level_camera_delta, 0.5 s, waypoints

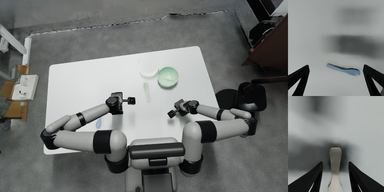R 245 1208 344, -1 100 0, -53 0 85, 43. L -167 1072 339, -2 100 4, 7 4 -100, 89. Camera 1232, -1 94 35, 100 1 0

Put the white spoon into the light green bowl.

R500512500500500500501
